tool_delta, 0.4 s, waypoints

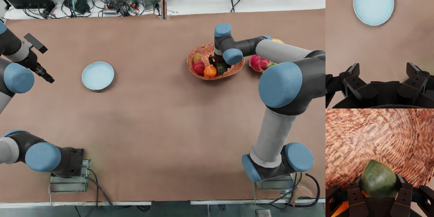R 313 996 636, 20 98 -9, 90 -21 -39, 53. L -526 712 435, 0 100 2, 77 2 -64, 85. Camera 1053, -3 93 36, 100 3 0

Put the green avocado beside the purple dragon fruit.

R500522397500500500460 L500500500
